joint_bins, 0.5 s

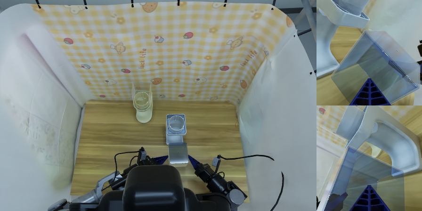R joints 39 -17 -11 -117 -116 52 -135, 251 -202 153, 81 56 -17, 19 -53 -83, 0. L joints -6 40 -55 -117 10 1 43, 256 -82 152, 48 -87 -15, -63 -45 63, 0. Camera 74 -40 1283, 39 -1 -92, -5 -100 -1

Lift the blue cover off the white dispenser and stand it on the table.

115 135 133 164 128 134 94 0 128 118 123 155 121 122 135 0
